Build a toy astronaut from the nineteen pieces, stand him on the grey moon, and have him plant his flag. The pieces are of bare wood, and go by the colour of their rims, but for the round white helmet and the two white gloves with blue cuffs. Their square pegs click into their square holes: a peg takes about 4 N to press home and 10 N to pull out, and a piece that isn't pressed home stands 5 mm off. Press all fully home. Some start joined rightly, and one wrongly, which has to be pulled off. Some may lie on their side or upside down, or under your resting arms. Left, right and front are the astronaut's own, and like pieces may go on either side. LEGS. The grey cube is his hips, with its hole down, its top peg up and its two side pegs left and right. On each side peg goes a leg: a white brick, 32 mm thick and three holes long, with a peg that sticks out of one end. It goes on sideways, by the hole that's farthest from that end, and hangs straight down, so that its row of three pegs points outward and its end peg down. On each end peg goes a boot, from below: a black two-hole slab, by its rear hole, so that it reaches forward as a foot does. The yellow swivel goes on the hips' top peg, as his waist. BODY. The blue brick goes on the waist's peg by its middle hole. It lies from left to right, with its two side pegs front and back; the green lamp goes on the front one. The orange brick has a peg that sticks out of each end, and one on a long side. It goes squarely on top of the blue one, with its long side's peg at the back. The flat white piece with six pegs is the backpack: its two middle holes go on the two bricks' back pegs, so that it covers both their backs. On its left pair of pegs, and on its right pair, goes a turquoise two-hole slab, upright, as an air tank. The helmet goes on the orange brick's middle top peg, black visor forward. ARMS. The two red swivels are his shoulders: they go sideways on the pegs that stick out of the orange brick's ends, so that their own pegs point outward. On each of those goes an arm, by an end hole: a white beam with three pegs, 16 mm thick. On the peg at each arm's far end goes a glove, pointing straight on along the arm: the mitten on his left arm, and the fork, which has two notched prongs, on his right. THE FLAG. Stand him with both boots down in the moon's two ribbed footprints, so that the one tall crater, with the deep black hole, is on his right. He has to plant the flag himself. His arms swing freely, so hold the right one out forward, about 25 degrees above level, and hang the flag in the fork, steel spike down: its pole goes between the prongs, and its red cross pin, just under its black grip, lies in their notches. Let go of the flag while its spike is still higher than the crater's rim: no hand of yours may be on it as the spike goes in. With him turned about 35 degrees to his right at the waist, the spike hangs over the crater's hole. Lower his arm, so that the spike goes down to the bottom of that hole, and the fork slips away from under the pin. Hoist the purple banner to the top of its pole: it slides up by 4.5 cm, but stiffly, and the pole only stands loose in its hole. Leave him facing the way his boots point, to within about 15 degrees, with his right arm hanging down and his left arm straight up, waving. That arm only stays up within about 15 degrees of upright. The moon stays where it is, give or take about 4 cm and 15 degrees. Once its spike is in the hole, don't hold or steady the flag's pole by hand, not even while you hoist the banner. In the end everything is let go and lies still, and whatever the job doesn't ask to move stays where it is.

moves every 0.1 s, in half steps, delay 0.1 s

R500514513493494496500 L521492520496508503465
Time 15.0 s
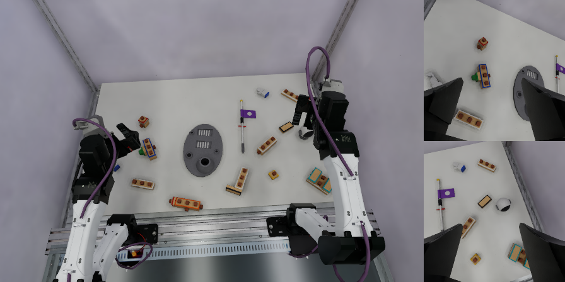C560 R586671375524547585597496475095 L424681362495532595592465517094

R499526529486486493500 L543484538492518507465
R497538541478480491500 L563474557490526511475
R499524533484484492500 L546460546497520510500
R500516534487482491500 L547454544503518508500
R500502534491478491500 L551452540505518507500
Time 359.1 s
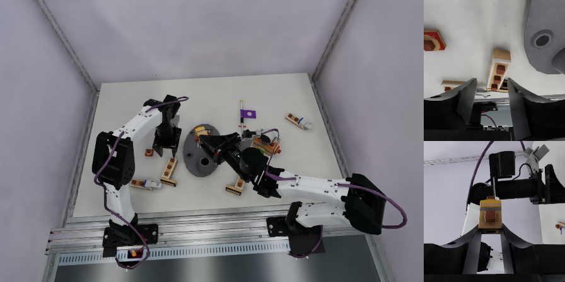C560 R492674356439501579492599493031 L454727368500600500599500487050

R495504493500494504490
R496504491501494503490
R496506491502494501490
R496506491
R497502494
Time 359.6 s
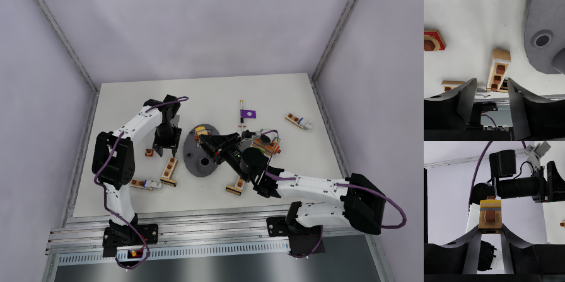C560 R492674355438500578489599491031 L454727368500600500599500487050

R497500496
hold
hold
hold
hold
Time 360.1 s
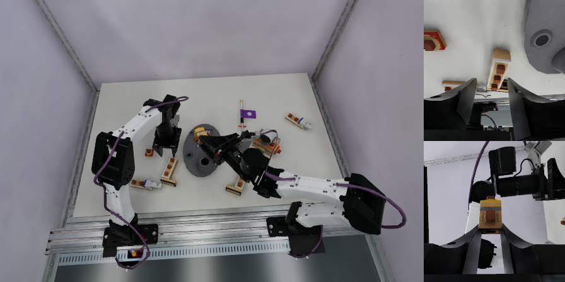C560 R491674355437499577488599492031 L454727368500600500599500487050

hold
L512514502500514500509
L527526505503530499509
L530544507503532499507
L531556505502528501500
L521558502499520502500
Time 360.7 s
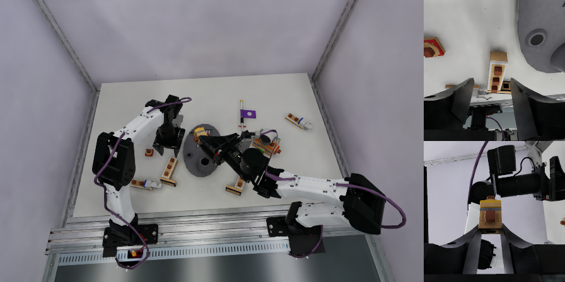C560 R491674355437499577489599492031 L456728369501600503597499477059

L511560501496512503500
L506558501494506503500
L504558497492504503500
L503554495492502503500
L502552492492502503500
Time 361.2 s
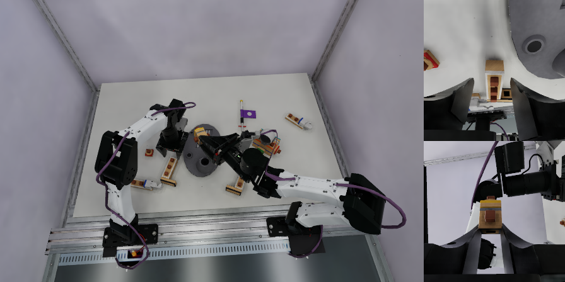C560 R491674355437499577489599492031 L458733369502600503596499472059

L501548494494502503500
L503548495494502503500
L501548494493502505500
L501544494491502504500
L501540494492502503500
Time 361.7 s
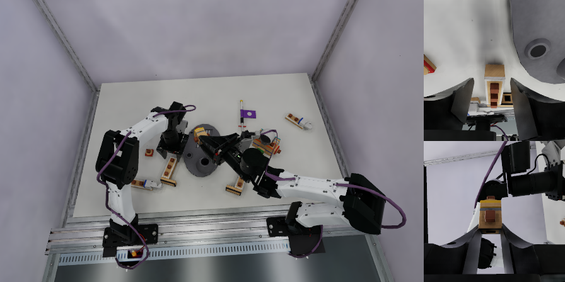C560 R491674355437499577489599492031 L458736369502600503596499471059

L503534495492502503500
L503532495494500503500
L501530494494500503500
L501530494494500503500
L502528492494500503500
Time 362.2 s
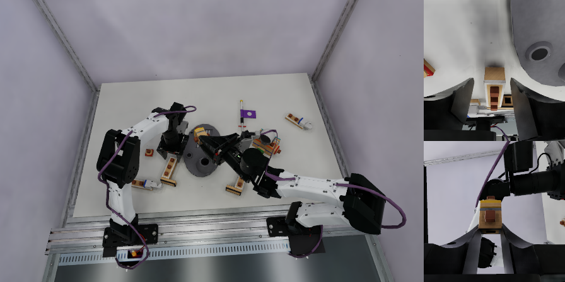C560 R491674355437499577489599492031 L458738369501600502596500471059

L501518494
L504506497
hold
hold
L502498501500500500460
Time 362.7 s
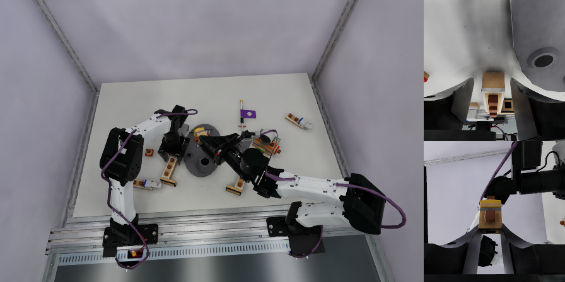C560 R491674355437499577489599492031 L458741368500600499596500470059

L500498500500500500460
L500498500500500500460
L500498500500500500469
L500498500500500500469
L499498502500500500469
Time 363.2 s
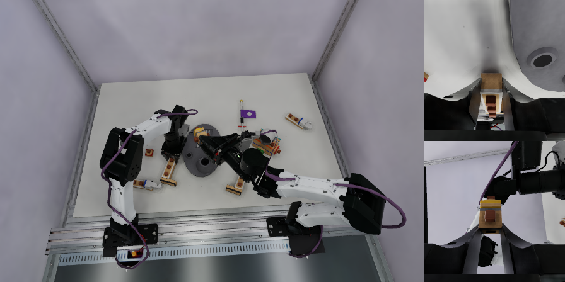C560 R491674355437499577489599492031 L458741368500600499596500470031

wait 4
L497474494497500501490
L493452487495500502490
L502430496498498499490
L509414505503498495490
L508414506507490486490
L501416503509482478490
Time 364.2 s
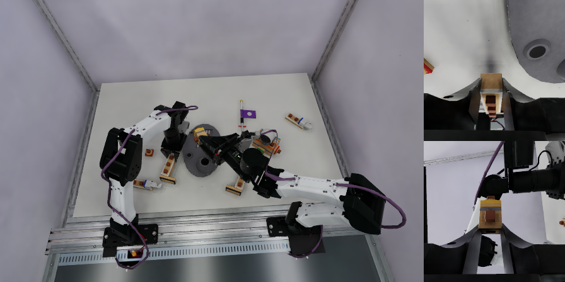C560 R491674355437499577489599492031 L458735369500600499596500471031

L496412500509474469490
L493406505513468462490
L495410506512464459490
L503418504511464456490
L513426497510466454490
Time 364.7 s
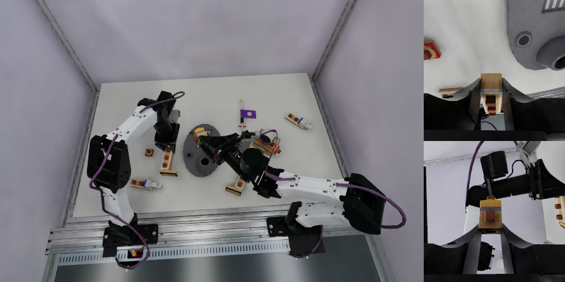C560 R491674355437499577489599492031 L457723371514599506598488483031

L521434495510468451490
L526432502511468449490
L529426508514468447490
L530420511515470445490
L528418510516472443490
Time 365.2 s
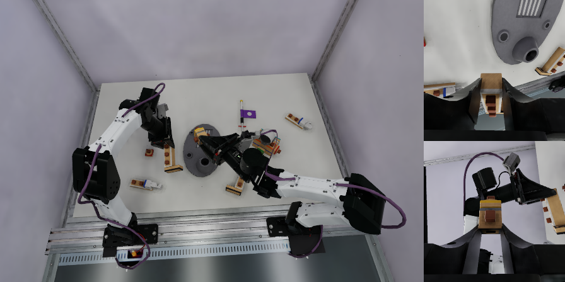C560 R491674355437499577489599492031 L459712370536592516593463503031

L528410510516474443490
L529408508517476441490
L529402504516480438490
L527400500516482438490
L524392497517486437490
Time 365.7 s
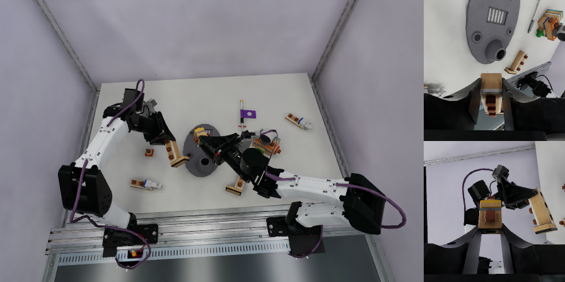C560 R491674355437499577489599492031 L461701370556578529577438516031

L522388493517488437490
R503498504500502500490 L520384483518492435490
R505496507500506500490 L519382476518496435490
R484496496500502500490 L517380468521500434490
R462494482500498500490 L516376461522504435490
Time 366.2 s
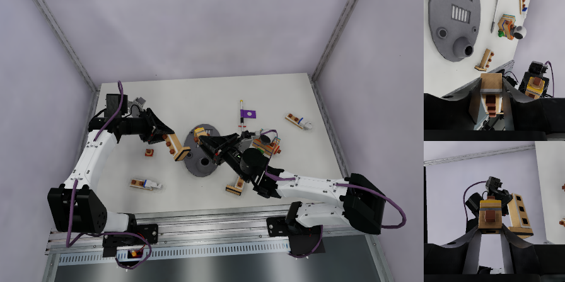C560 R491674355437500578489599492031 L463686368574555540552417519031

R464492486 L516380452526508437490
R474476489 L517382446528510438490
R493456501506502510490 L513408457524510454490
R499450506507504513490 L518440457520512465490
R498450504505504512490 L521466459516512474490
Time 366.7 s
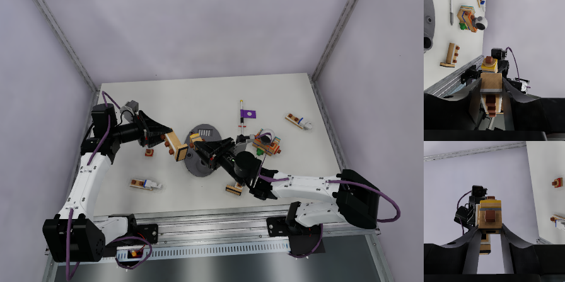C560 R487680353436505576495599489031 L465671360586526544523403512031

R498450504505504512490 L524490454511512479490
R499456502506502510490 L524492454510512480490
R498472499503500506490 L520482461515512483490
R500488496 L520478474515512488490
R500492496 L522480484514510491490
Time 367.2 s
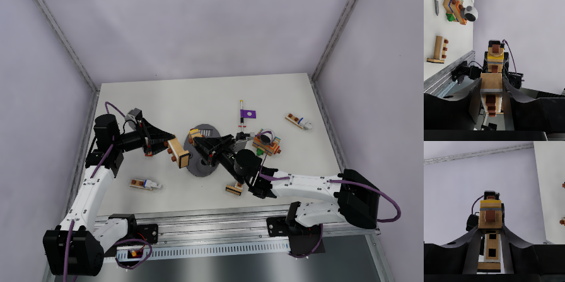C560 R487675354437501578491599491031 L468673354589517542513402512031

R500492496 L524482488512510495490
R501492498 L522488491509508496490
R503494499 L520494497509506496490
R500496500 L519498503508504497490
L513500505508502497490
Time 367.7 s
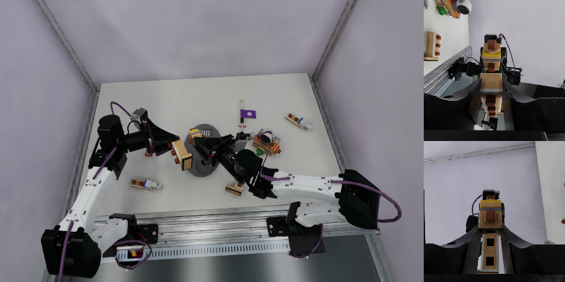C560 R487674353437500577490599491031 L472671352592514538511401510031

L506498505507500499490
L502496505508500497490
L501494503508500497490
L501494503508500497490
L501496503507500499490
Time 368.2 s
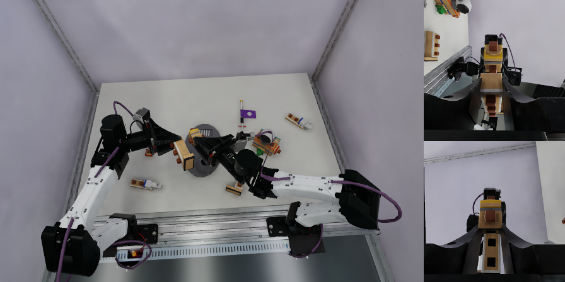C560 R487673353437500577490599492031 L473672352592514537511401510031

L501496503507500499490
hold
hold
hold
hold
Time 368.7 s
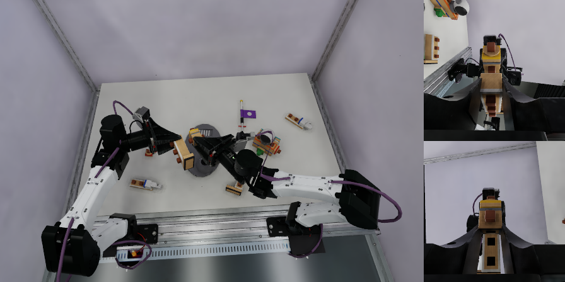C560 R487673353437500577490599492031 L473671353592512537511401506031

hold
R496502503498504499490
R489502503498508499490
R487504504496510498490
R483508502496508498490
R486510502496508498490
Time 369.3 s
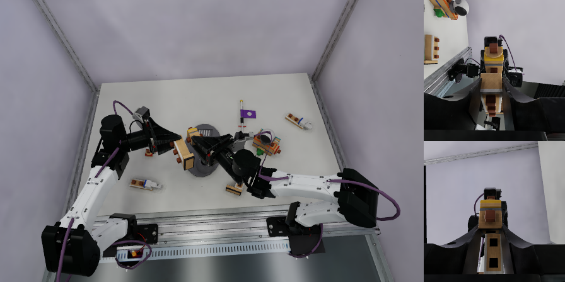C560 R485672353438499578489599492031 L473671353592512537511401506031

R492510503496506498490
R496510503
R501508503
R501510503
R499508502
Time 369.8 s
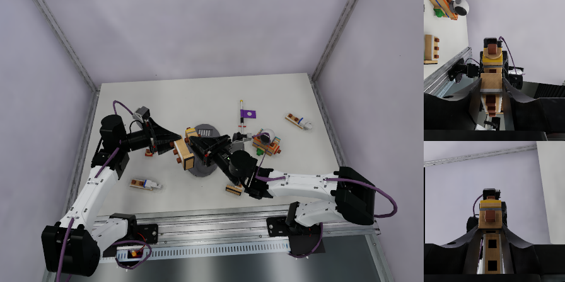C560 R484672353439500579489599492031 L473671353592512537511401506031

R499508502
R499508502
R498508499
R498506499
R498504499
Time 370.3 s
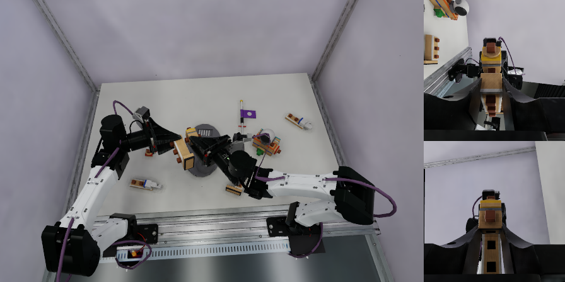C560 R484673354440500580489599492031 L473671353592512537511401506031

hold
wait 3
R498502499
R496500498
R492500498
R488498496
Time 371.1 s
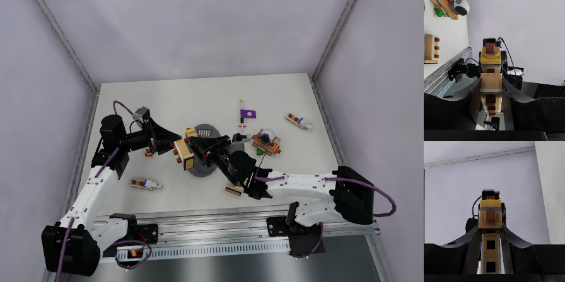C560 R484673353440501580489599491031 L473671353592512537511401507031

R488498496
R490498497
R495498497
R495498497
R496498495
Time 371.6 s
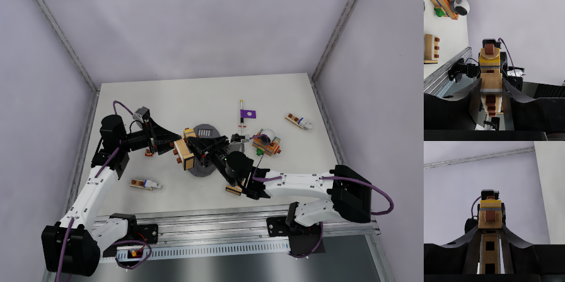C560 R482673353441501581490599491031 L473671353592512537511401507031

R496496495
R496496495
R496496495
R497498496
R497500496
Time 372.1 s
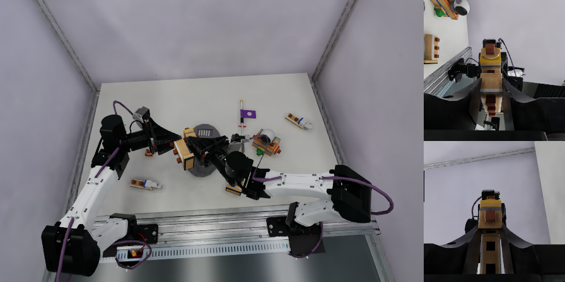C560 R482673353441501581489599491031 L473671353592512537511401507031

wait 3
R497496496505500503490
R493490492508500506490
R493490492501498503490
R497490492492498498490
R502486492499498502490
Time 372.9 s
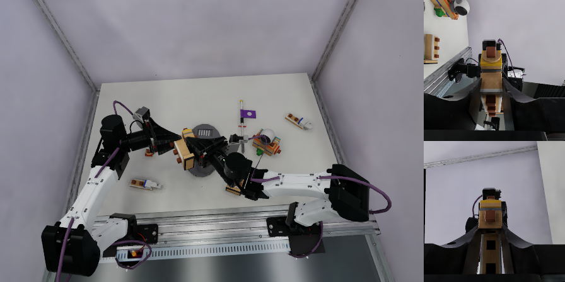C560 R481673353441500581488599492031 L474671353592513537511401507031

R502480492510500507490
R502482488503498506490
R502484488494496503490
R502482488499496506490
R503478490506498510490
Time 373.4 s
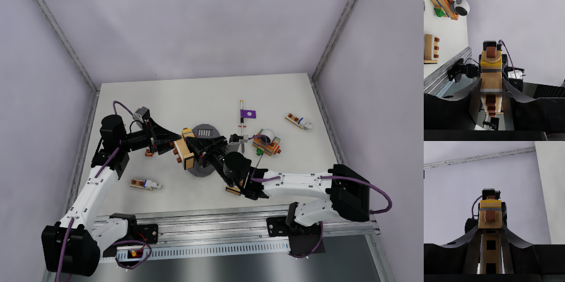C560 R481672353442501581490599491031 L473671353592513538510401508031

R502484492507498508490
R501490494503498506490
R501494494502498505490
R500498496
R499502497501498503490
R499502497
R499500497
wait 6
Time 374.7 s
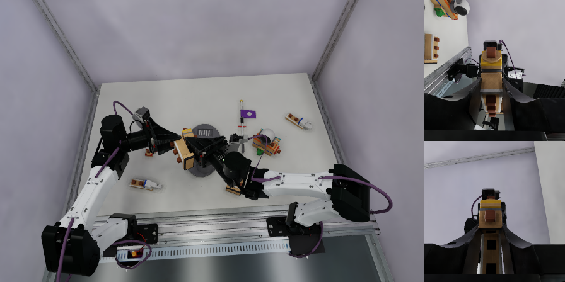C560 R481672353442501581490599491031 L473671353592513538510401508031

hold
hold
hold
hold
hold
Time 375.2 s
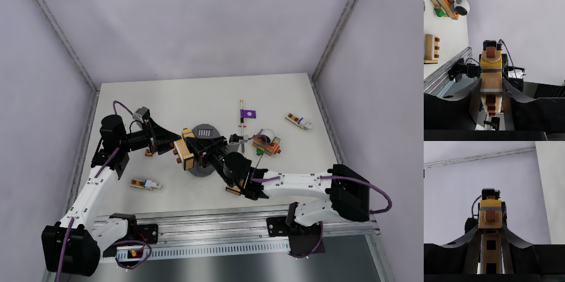C560 R481673353441501581489599492031 L473671353592512537511401507031

hold
R487496482497486501490 L501502503
R470492466493472501490 L501504507499498502490
R461486453491464500490 L503506508
R452482441490456502490 L503508511499496502490
R453482439504460505490 L503504511
R454484440519464507490 L503504511
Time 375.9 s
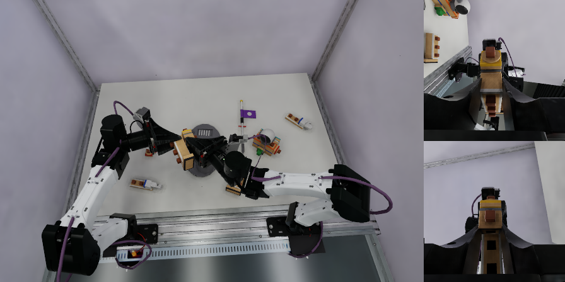C560 R481673353440502580489599489031 L473672353592513537511401508031

R458484447523468507490 L503502508
R462486451523472507490 L503502508
R475488465512482502490 L501500507
R482488473504486500490 L502498505
R486490479498488499490 L500496504494496499490
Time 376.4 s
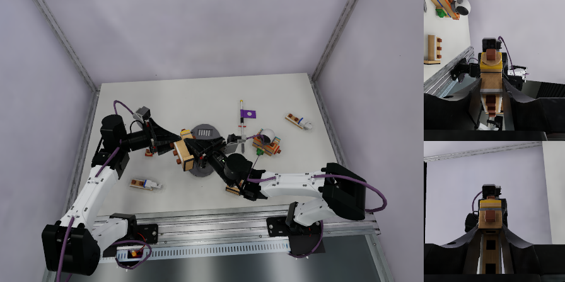C560 R480673352438496579487599495031 L473672353592513536512401504031

R490490484496490498490 L500496504495496497490
R491492486496492498490 L500496504495496497490
R496492491495494497490 L500494504495496497490
R497494496493498496490 L498494504495496497490
R502494501493500496490 L498494504495496497490
R503496504492502494490 L498494504
R503496504494502495490 L498494504
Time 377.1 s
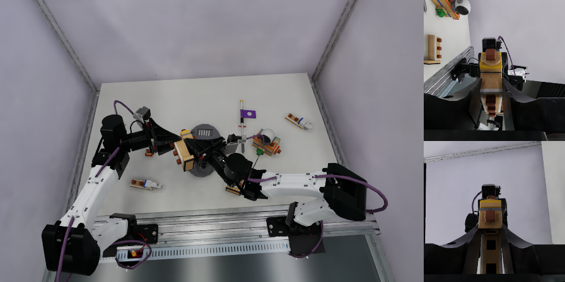C560 R480673352438497578487599494031 L474672353592513536512401504031

R503496504494502495490 L498494504
R503496504496502495490 L498494504
R503496504496502495490 L498494504
R503496504497502494490 L499494502
R503496504497502494490 L497494501
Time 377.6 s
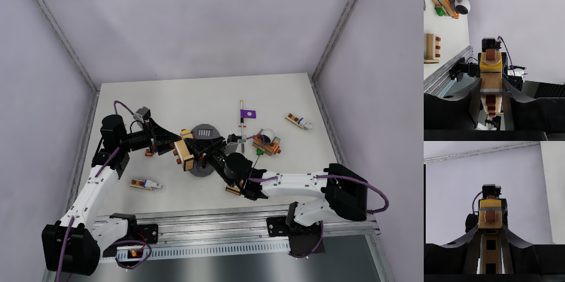C560 R480673352438498578487599493031 L474672353592513536511401506031

R503498504 L497494501
L497496501
R503500504
R503502504
R503502504
